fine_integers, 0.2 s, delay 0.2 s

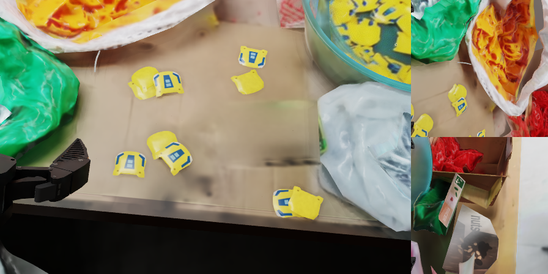R 486 -338 286, 94 26 -24, 27 -96 1, 108. L 366 336 128, 77 -24 -59, -28 -96 1, 108. Camera -10 199 702, 54 -7 -84, -4 -100 6
48603,-33847,28646,-23289,-3346,-18315,10780,36625,33590,12790,26513,-3761,13489,10780

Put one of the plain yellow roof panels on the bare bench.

48603,-33847,28646,-23289,-3346,-18315,10780,36698,33376,12972,26505,-3818,13479,10382
